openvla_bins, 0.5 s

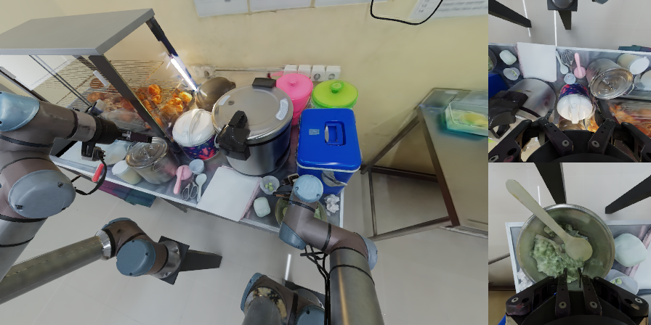R 240 183 726, 21 37 91, -94 -19 30, 24. L -383 -88 611, 25 3 97, -96 -15 25, 88. Camera 847, -14 -52 -84

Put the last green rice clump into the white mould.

127 126 124 128 128 128 70 128 128 128 128 128 128 255
